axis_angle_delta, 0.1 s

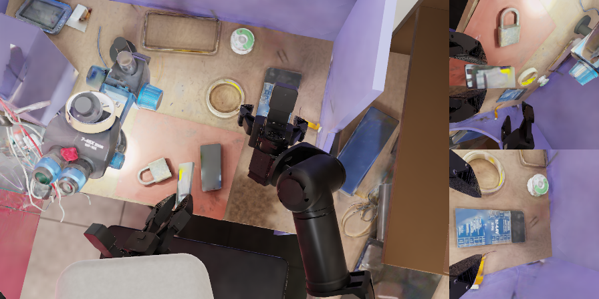R 501 -135 67, 58 -2 -82, -7 -100 -2, 92. L 269 29 71, 87 -32 -38, 4 -71 70, 40. Camera 197 -81 1254, 16 3 -99, 19 -98 0

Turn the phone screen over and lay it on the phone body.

right position: 0.4 0.0 -0.1; rotation: -0.97 0.19 0.12 1.5; gripper: 9.2
left position: 0.1 -0.6 -0.6; rotation: 0.97 0.18 0.17 11.3; gripper: 0.0
